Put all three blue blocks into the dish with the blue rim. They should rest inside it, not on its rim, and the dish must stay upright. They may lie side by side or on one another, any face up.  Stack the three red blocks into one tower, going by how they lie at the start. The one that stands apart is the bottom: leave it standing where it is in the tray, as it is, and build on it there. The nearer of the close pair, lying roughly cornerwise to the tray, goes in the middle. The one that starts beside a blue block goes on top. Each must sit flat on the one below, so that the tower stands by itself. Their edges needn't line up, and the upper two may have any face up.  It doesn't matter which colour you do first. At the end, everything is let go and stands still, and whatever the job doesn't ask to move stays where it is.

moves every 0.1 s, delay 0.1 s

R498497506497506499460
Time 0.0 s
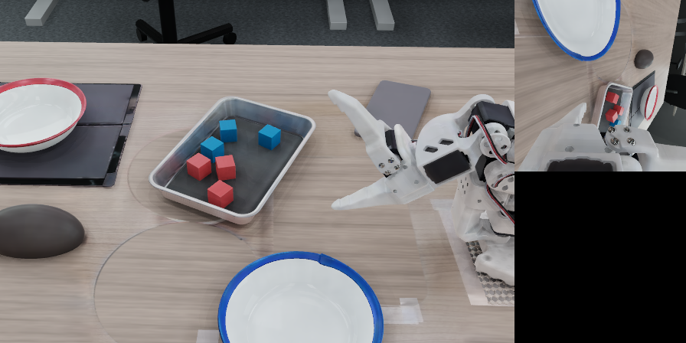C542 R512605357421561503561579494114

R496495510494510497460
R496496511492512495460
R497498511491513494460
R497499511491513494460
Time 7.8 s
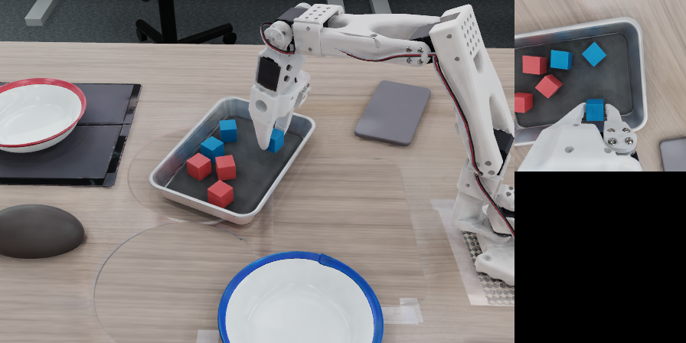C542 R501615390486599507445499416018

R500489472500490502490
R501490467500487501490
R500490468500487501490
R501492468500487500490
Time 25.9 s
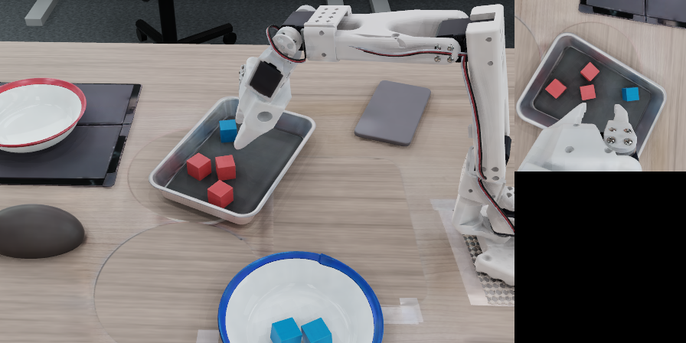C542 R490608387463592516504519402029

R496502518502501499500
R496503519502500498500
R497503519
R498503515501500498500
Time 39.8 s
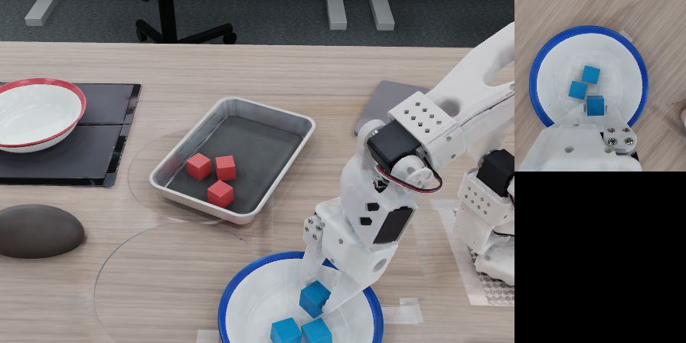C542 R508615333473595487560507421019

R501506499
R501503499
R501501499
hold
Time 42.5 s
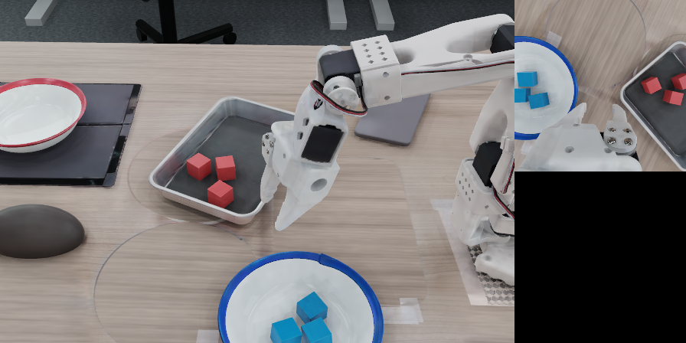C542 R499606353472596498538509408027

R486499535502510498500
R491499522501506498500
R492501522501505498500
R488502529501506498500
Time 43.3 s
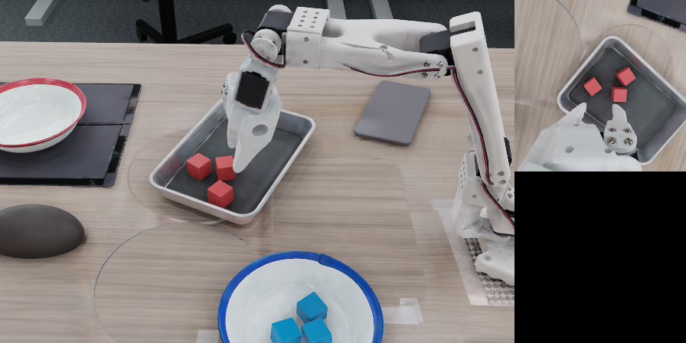C542 R489607374476597506523511403027

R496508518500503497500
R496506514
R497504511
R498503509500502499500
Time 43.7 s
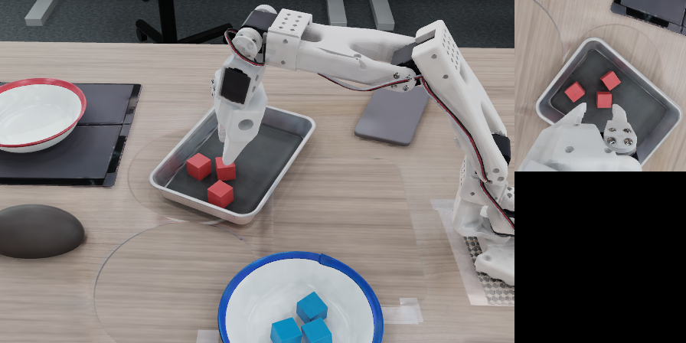C542 R487610380478597507521512403027

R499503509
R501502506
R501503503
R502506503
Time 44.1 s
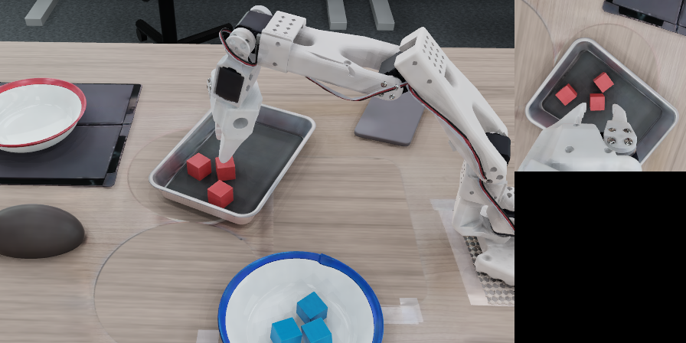C542 R486611382478597507520512403027

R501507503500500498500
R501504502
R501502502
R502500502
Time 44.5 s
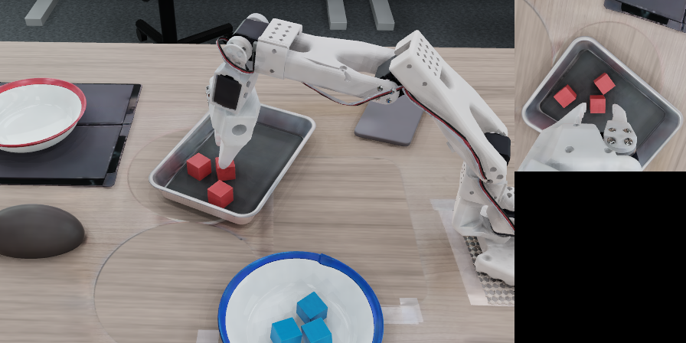C542 R486613382480598507521511403027

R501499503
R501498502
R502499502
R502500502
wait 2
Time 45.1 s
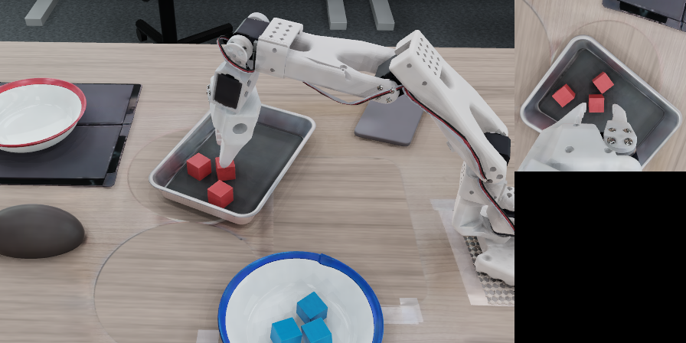C542 R486613382480598507520511403027

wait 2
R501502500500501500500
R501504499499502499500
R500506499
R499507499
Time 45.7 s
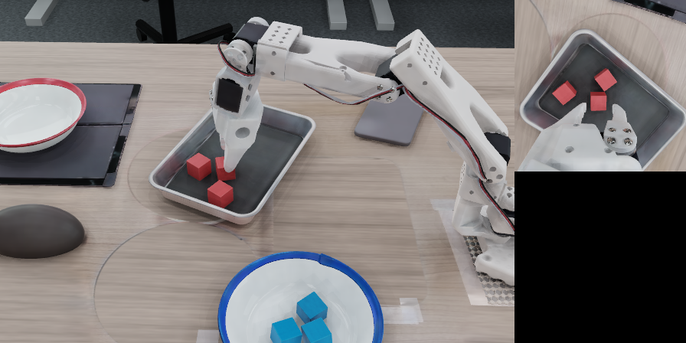C542 R487615382482598506521510403027

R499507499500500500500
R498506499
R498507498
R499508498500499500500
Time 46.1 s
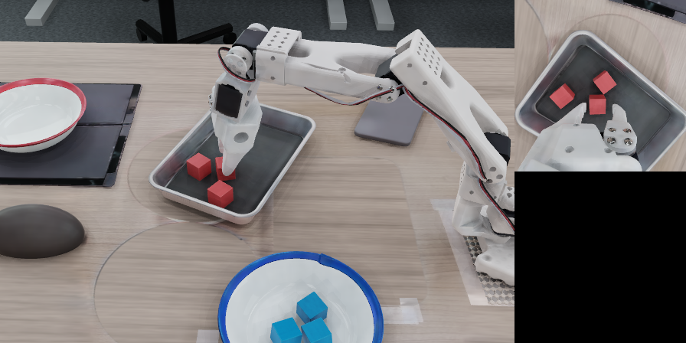C542 R487616382481598507520511403027

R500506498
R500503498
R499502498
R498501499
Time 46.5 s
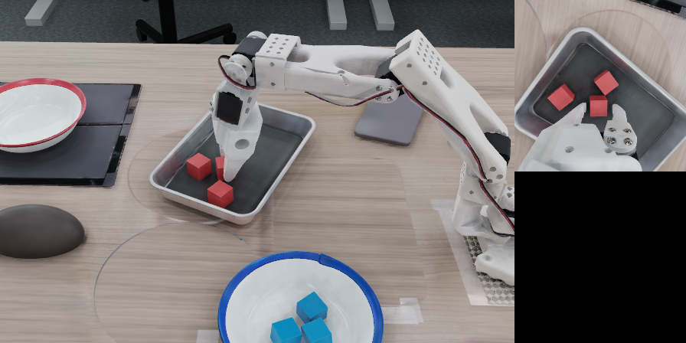C542 R487618382482598507520510403027

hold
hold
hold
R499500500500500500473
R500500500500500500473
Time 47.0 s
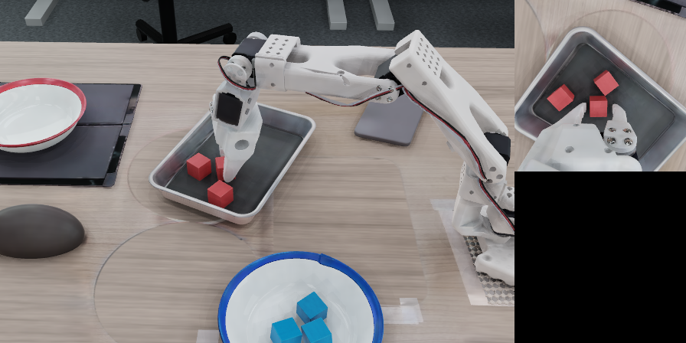C542 R487619382482598507520510403023

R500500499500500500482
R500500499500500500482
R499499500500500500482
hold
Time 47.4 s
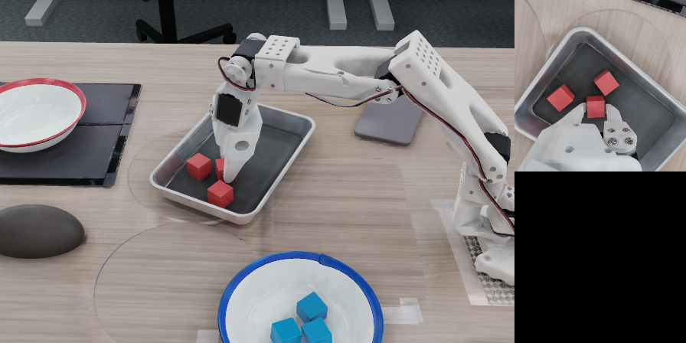C542 R487619382483598506520510403019

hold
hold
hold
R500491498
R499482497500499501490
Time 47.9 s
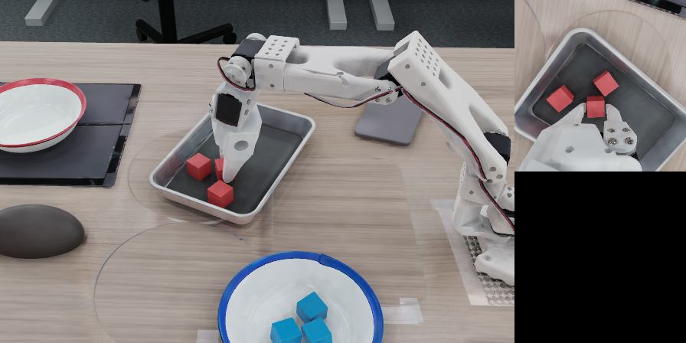C542 R487618382482598506520510403019

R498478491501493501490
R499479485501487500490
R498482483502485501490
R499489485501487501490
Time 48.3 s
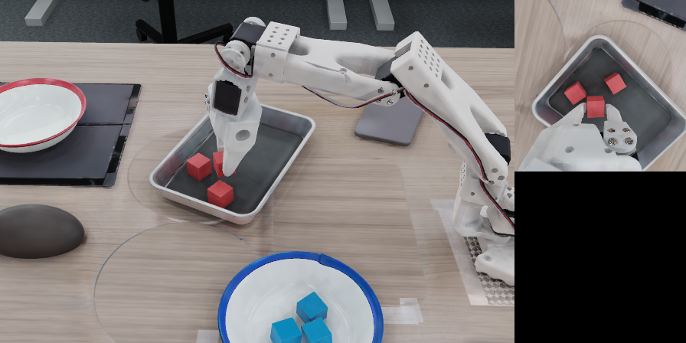C542 R486611377482598505533511406019

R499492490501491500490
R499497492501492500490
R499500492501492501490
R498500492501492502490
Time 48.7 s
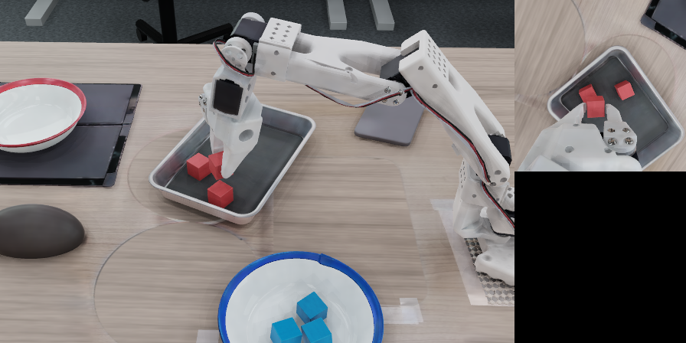C542 R486610374483598504543511410019

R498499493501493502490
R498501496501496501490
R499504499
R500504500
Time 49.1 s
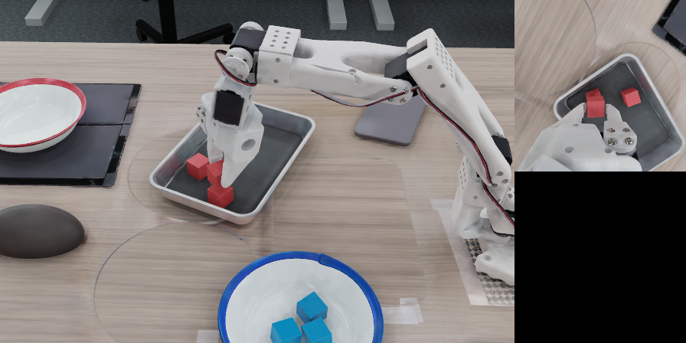C542 R485612371482598504549512413019

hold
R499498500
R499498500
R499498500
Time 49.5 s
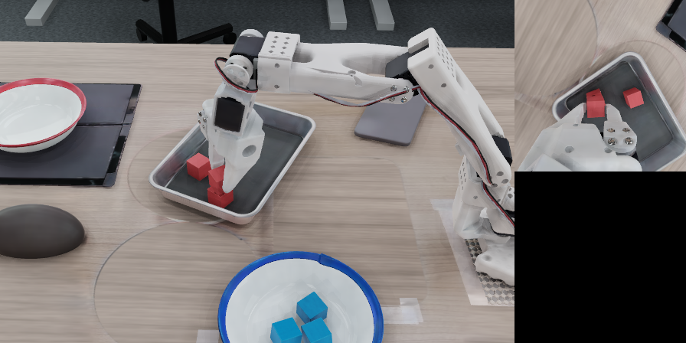C542 R486613371483598504549512413019

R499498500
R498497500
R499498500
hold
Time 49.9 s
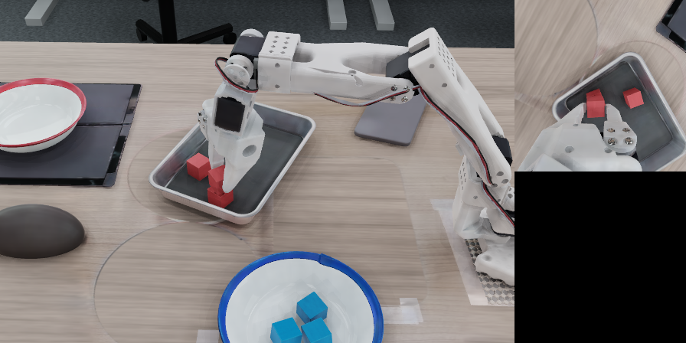C542 R486613371482598504549512414019

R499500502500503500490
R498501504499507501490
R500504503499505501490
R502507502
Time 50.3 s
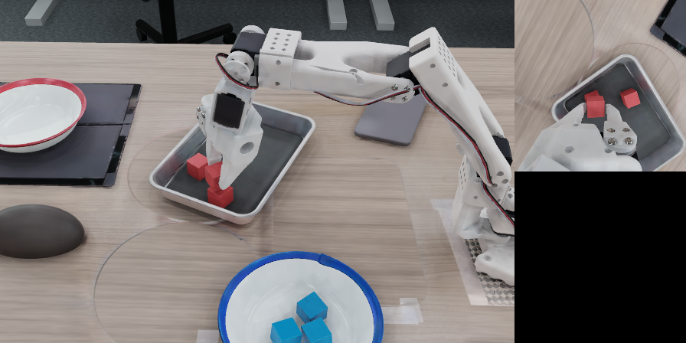C542 R485612372480598504547514413019

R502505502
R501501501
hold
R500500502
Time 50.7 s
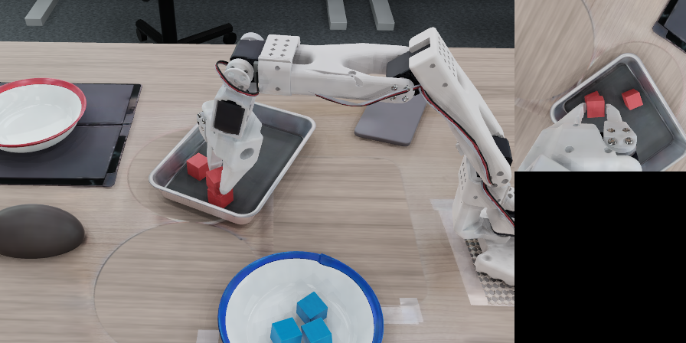C542 R485613372481598504546513412019

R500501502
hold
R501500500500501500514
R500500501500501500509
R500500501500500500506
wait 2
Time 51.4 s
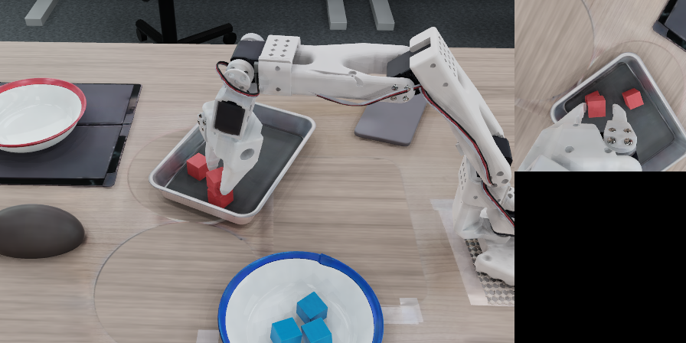C542 R485614372481598504546513412027

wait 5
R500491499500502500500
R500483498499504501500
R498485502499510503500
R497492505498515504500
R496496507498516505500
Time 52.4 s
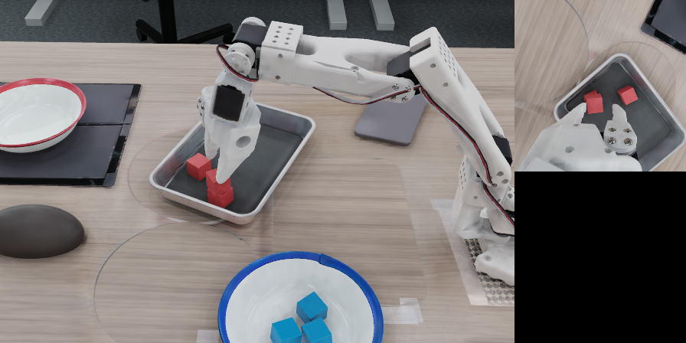C542 R484609372478597505536513408027

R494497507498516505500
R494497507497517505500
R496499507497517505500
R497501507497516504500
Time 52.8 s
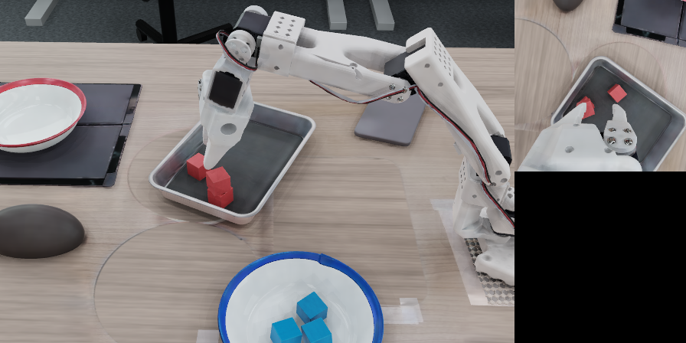C542 R483607375471595507511511401027

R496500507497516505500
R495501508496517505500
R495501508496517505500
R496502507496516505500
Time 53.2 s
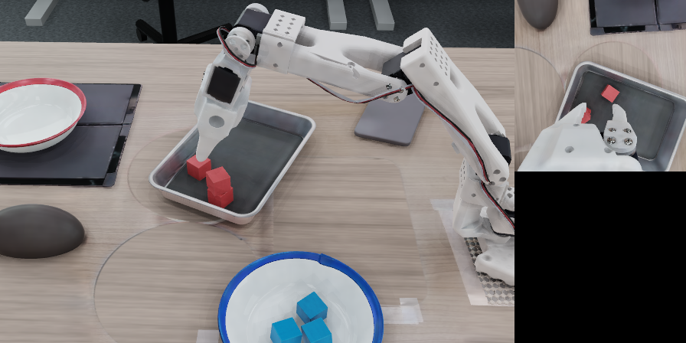C542 R481607378467594510483504402027

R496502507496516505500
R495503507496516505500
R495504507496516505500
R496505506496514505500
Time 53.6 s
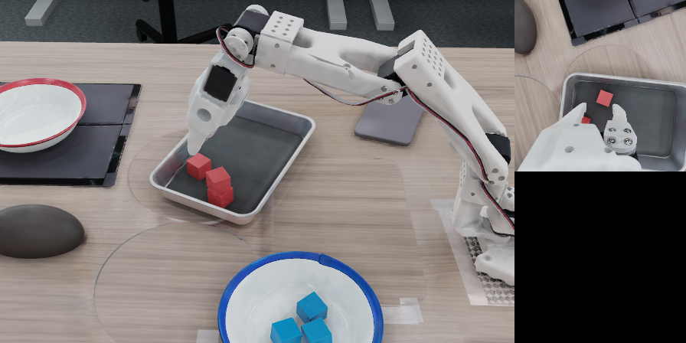C542 R480608381463592512463497407027

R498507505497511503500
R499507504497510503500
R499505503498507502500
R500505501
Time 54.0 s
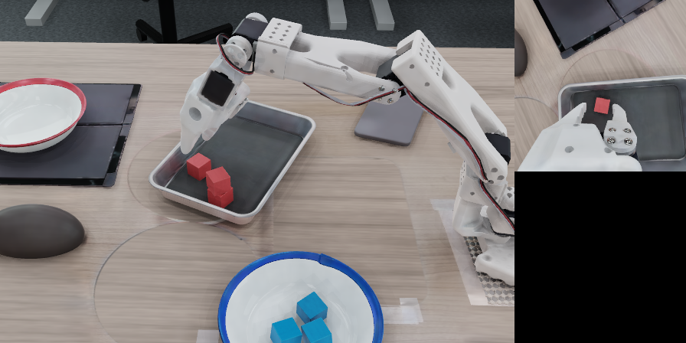C542 R479610383460590514448490415027

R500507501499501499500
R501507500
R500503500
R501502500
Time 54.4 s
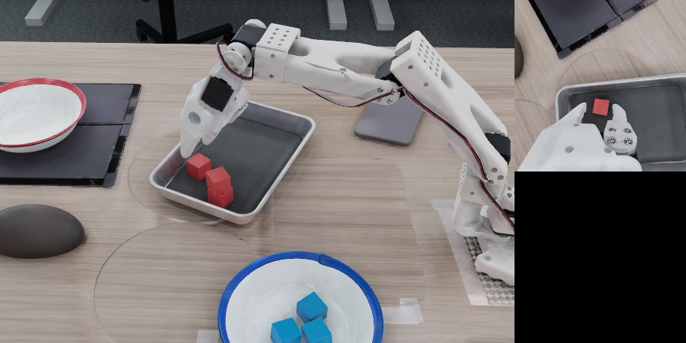C542 R479611383460590514448490415027

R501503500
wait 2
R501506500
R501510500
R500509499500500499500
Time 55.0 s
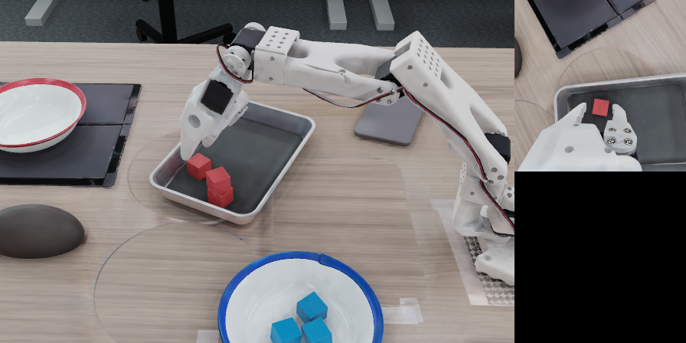C542 R479614383460591514448490415027

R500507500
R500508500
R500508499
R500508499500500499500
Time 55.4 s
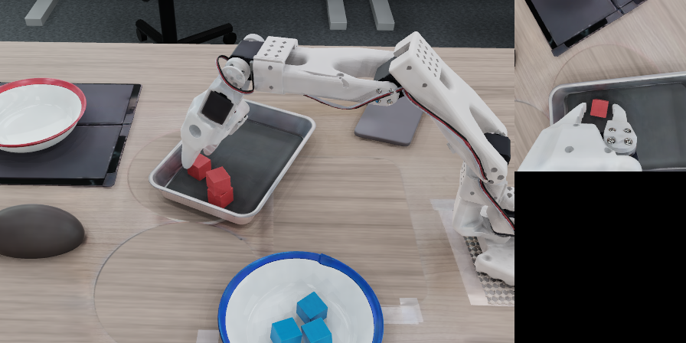C542 R478616383460591514448490415027

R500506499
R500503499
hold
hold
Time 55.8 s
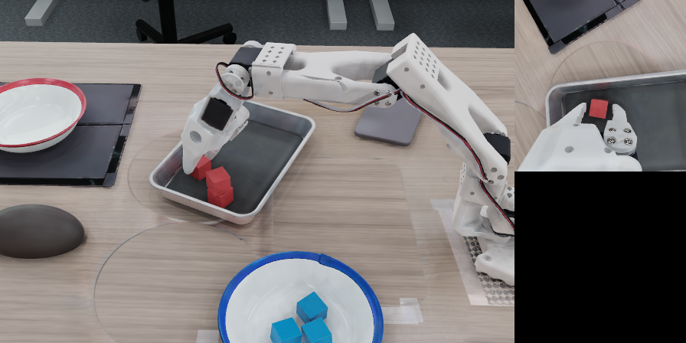C542 R479617383461591514448490415027

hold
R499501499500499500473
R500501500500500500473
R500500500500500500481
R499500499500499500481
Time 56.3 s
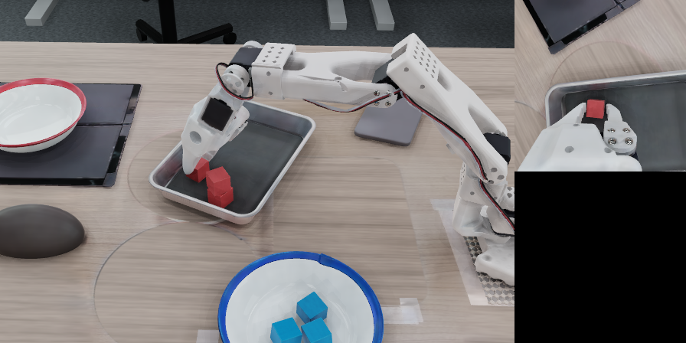C542 R479618383461591514448490415020

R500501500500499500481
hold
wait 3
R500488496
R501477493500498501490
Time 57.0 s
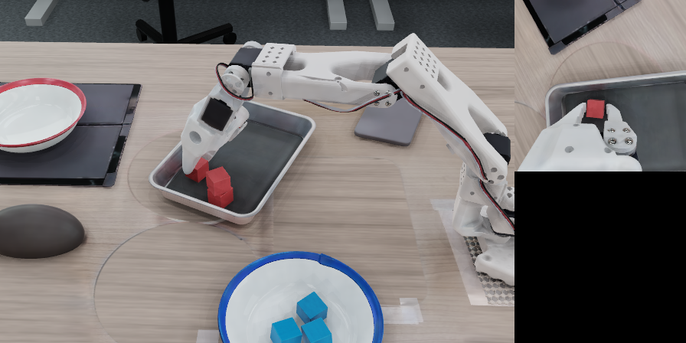C542 R479618383461591514448491415019

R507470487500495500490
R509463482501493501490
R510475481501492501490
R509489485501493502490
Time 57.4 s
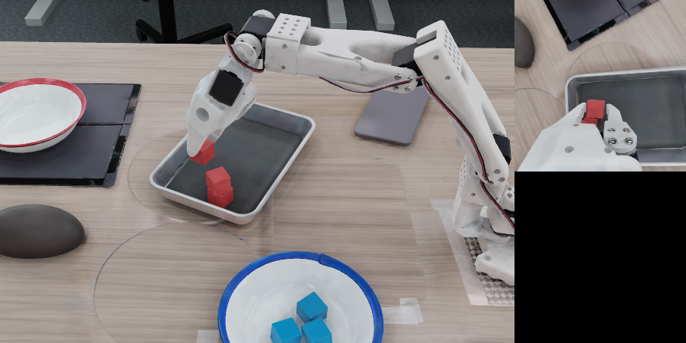C542 R481607378460591512452490413019

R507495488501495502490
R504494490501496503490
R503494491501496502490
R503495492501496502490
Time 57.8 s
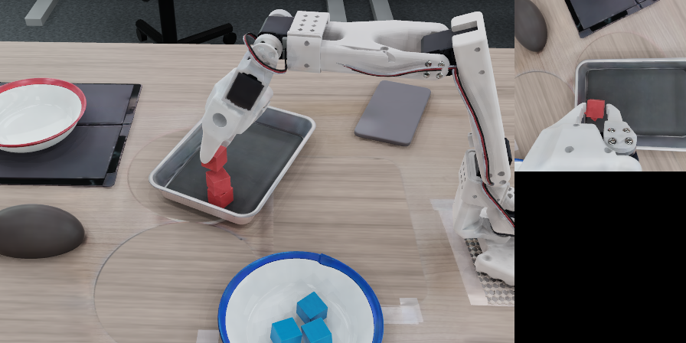C542 R485605374459591510457491410019

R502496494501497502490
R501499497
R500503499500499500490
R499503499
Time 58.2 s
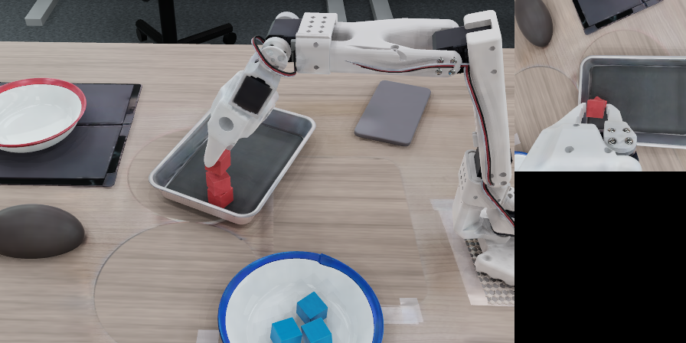C542 R485605372458590509459491409019

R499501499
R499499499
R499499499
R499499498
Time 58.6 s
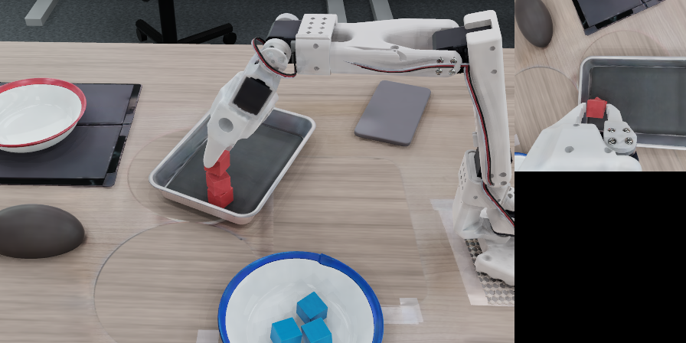C542 R485605372458590509460490409019

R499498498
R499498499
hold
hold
